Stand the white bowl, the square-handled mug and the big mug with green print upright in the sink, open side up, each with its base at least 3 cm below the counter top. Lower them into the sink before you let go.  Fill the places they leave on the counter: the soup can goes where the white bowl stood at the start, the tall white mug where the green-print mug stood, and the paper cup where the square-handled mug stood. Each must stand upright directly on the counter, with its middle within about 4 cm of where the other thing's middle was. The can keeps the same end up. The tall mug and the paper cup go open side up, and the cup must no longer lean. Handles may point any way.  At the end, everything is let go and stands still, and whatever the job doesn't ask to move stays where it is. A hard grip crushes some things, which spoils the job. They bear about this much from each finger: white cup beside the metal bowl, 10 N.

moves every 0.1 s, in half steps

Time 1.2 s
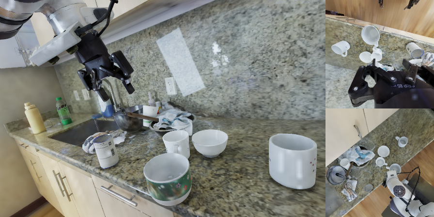C515 R469519354522596519409513540090e401423241

R518514517499490502460
R534530536501482504460
R545538547500466506460
R548540552500456508460
R547536556499450510463
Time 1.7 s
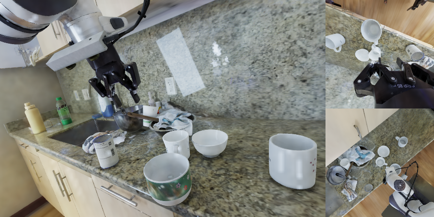C515 R473525358516596522404511525053e407421247

R545530556499448510473
R545526556499446510482
R543526555497446510492
R544526553498446508500
R542528553495446509500
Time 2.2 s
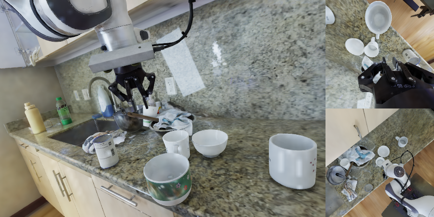C515 R480531365502597524400505492030e419420259

R540528550494444509500
R543526549494444509500
R543526549494444509500
R545528549494444509500
R544528551492444506500
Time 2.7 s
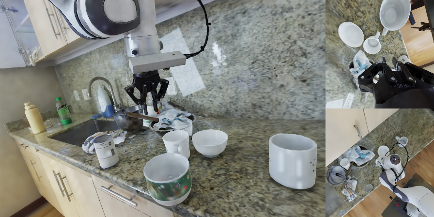C515 R486537371490598519409499458030e425421275

R544530551492444506500
R542530551492444506500
R545532549492446506500
R547532548490446506500
R548532544490446506500
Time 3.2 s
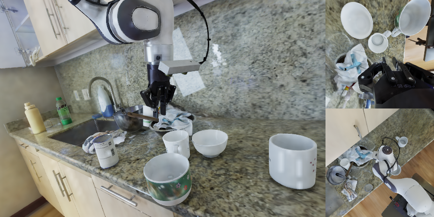C515 R492543377482598508429493430030e430427293

R548532546492446508500
R545532547492446508500
R543534547492446506500
R542534544492446506500
R534524534493460504500
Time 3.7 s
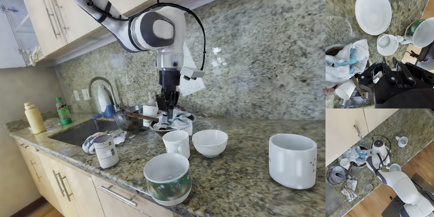C515 R497550384478598496455487411030e436435307

R534522528493470502500
R532518521496476501500
R531514517496480501500
R527510514498482501500
R524508513498484501500
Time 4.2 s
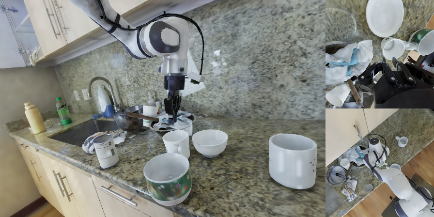C515 R501555387479597491467485407030e439441313

R522506512498486501500
R520506512498488501500
R520506512498488501500
R516502509498490501500
R515498506498492501500
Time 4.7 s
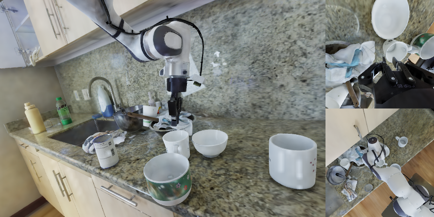C515 R503557388479597489472484405030e441444316

R511494505498494501500
R510492503
R508492502
R508492502
R508492502
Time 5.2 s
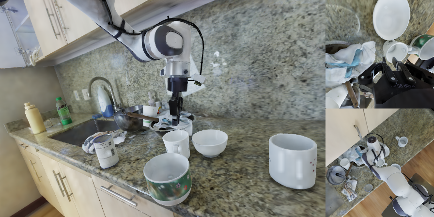C515 R503557389479597488474483405030e441445317

R506496502
hold
hold
hold
hold
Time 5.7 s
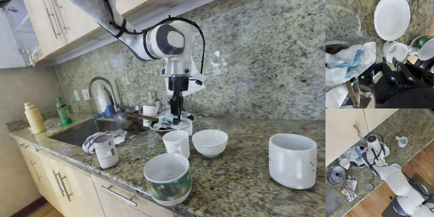C515 R504557389479597488475482405030e442446317

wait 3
R499518498
R497532495
R498544493
R499548496
R499544496
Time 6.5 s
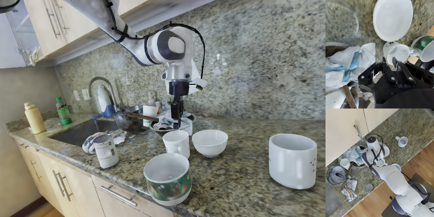C515 R504561388479597486475481405030e443448318

R499536498
R499530498
R499526498506502500500
R497524497506502500500
R497524497506502500500
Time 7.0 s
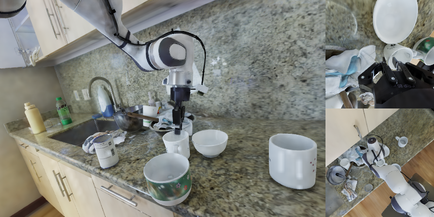C515 R504566387479597485475480405030e444450319

R494520498506502500500
R494516500506502500500
R495510503506502500500
R495508503506502500500
R496506501506502500500
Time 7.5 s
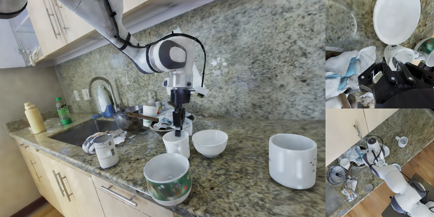C515 R504568387479597486476481405030e444450320

R494504500506502500470
R494500498504502501470
R492496498502502501473
R494492498502502501483
R496490501502500501493
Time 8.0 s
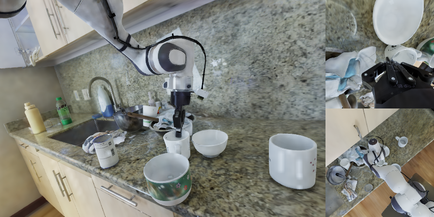C515 R504569387479597488475483405006e444450319

R496492499500500500494
R498492499500500500494
R500492500
R502494501
R502496501
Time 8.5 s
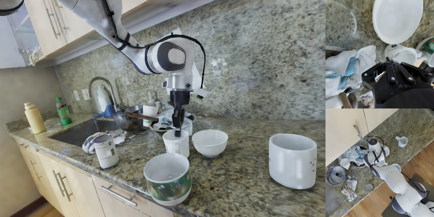C515 R503569387479597488475483405006e443449319

hold
hold
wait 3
R498464501
R495426503
R483382510
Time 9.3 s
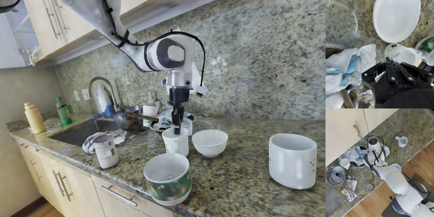C515 R503566388479597489475484405006e443448318

R472350517
R444348537
R422362551496504499494
R412404557494512498494
R414442556494520498494
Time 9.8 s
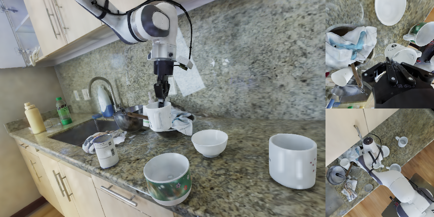C515 R491539396477597492472485405006e437439311

R424470552493526496494
R447488535494524498494
R445492535494528498494
R440492540498532499494
R427490549500536500494
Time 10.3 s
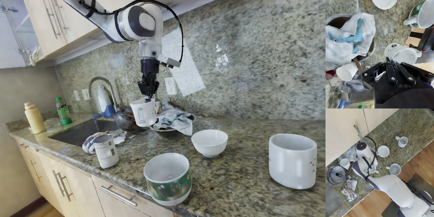C515 R479536403477597492457483411006e433437311

R439490541500528500494
R433492540501530498494
R429496541502532499494
R420498545502538499494
R435498534502530501494
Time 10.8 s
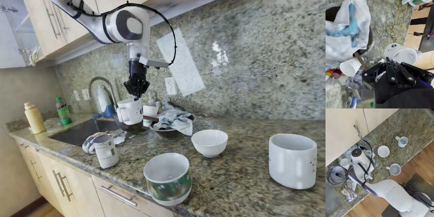C515 R466535411477597496442483421006e429436311

R431498533502530501494
R428498534502534501494
R419500538502538499494
R434500530502530499494
R429502533502530499494
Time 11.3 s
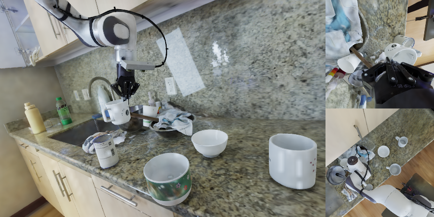C515 R452535417477597501428483432006e425434310

R427502534502532501494
R419502540502538501494
R435502532502530501494
R433504534502530501494
R430506537502534501494
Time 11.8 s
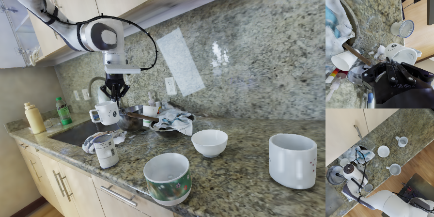C515 R439535423478597505417484446006e421434310

R423506541504538501494
R437506533502530501494
R434508536502530501494
R431510539502532501494
R425512548502536499494
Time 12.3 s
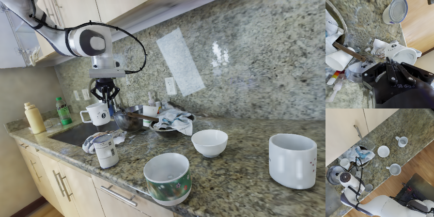C515 R428536428479597509409484461006e417434310

R439512541502530499494
R438518545502530499494
R438524552501534498494
R430530558501536498494
R447526550501528498494
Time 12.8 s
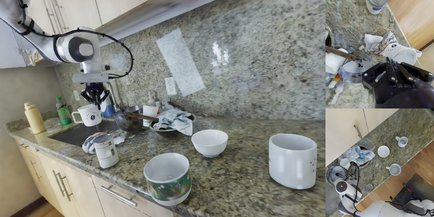C515 R413538434481597514403483481006e412435312

R443528557501528496494
R443528565501532496494
R436530574501536496494
R449526565502528494494
R449532567502528494494
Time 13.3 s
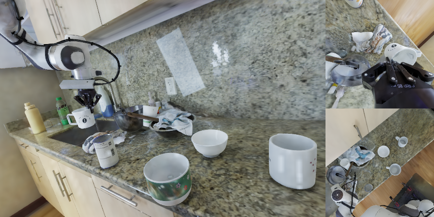C515 R400541440483597517402483499006e407438316

R446536570502532494494
R440538575502536494494
R455534567502528492494
R450538569502528492494
R448540571502530492494
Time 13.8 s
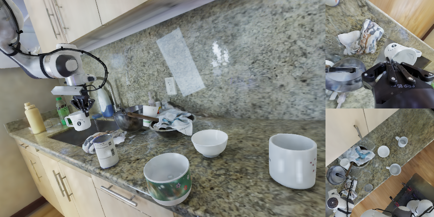C515 R389546447486597519403483517006e402444321

R440544577502534492494
R453538568502526492494
R450544569502528492494
R447548573502530492494
R445550574502534492494
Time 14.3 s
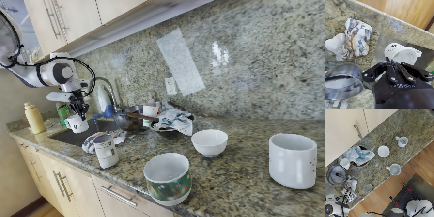C515 R379552455490597520408483535006e396452327

R451544566502526492494
R455544558502520492494
R462542550500516492494
R467538545500514492494
R472534542500512492494
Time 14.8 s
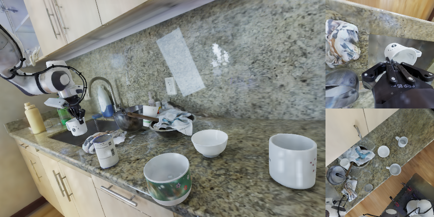C515 R371558461493597522413483547006e391462332

R475530537500510492494
R478526534500508492494
R480524530500506492494
R481522526500506494494
R481522524500506494494
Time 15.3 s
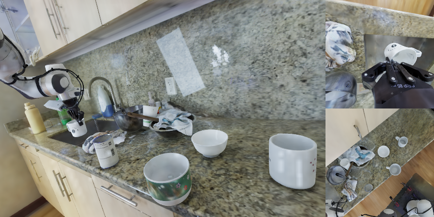C515 R368561464494597522415484550006e389468335

R482524522500506492494
R484522521500504492494
R489518518500502492494
R492516514500500492494
R494512513500500492494
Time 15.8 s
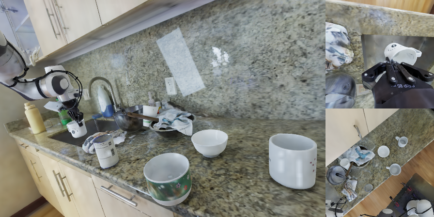C515 R366562466495597522416484552006e388471336

R495512511500500494494
R495510511500500494494
R493508511
R493504511
R494498509
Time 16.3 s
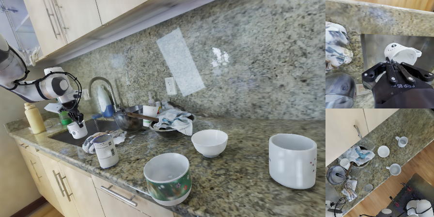C515 R366564466498598521416486553006e387474337

R498496506
R501494502
R504496499
R503498497
R501500496
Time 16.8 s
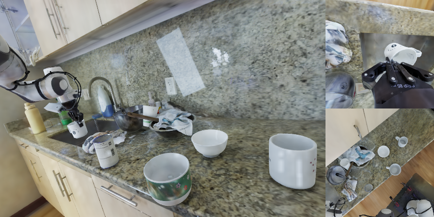C515 R365564468498597522416487552006e387475337

R501500496
R501500496
R501500496
R501500496
R501500496
R499500496
R499500496
R497500495
R497500495
R499500496
hold
R501496498
R501496498
R501496498
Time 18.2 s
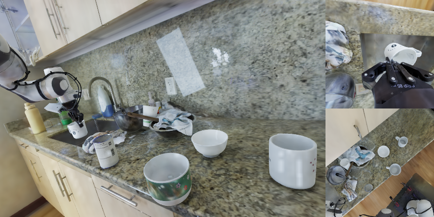C515 R365564467498598522416486553006e387475337

hold
hold
hold
hold
hold
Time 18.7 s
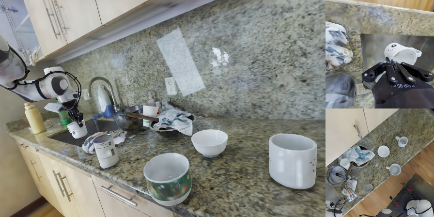C515 R365564467498598522416486553006e387474337

hold
R498530499
R496560499
R497576497500500500494
R498594501
R498602506500500500494
